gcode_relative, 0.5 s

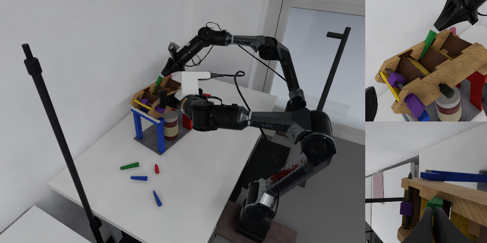R 493 8 272, 40 77 -49, 0 -54 -84, 0. L 336 191 323, 73 -61 -31, -67 -73 -15, 88. Camera -27 787 775, 38 -68 -63, -87 -49 0

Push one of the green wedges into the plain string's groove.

T1 G91 G1 X3.3 Y4.8 Z-6.2
T2 G91 G1 X0.0 Y0.0 Z0.0 A0.0 B0.0 C0.0 S87.8
